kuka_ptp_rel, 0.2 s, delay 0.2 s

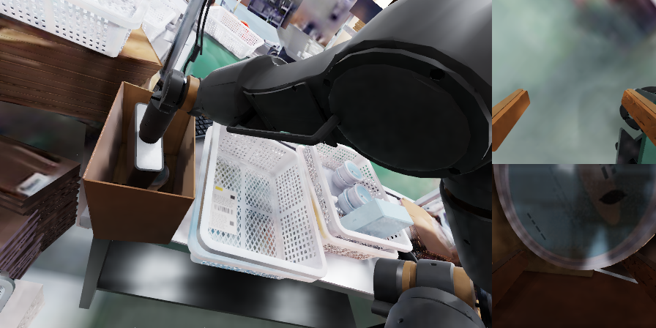R joints 73 125 62 88 59 41 82, 645 -246 56, 22 -8 -97, -91 34 -24, 72. L joints -83 -90 106 -103 18 47 -21, 270 410 -401, 21 -1 -98, 0 -100 1, 72. Base. Head -49 54. Camera 330 -29 509, 33 -73 -60, -58 -66 48

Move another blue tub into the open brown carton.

R: PTP_REL {A1 6.49, A2 0.98, A3 -1.12, A4 -2.00, A5 -3.53, A6 8.24, A7 3.39}
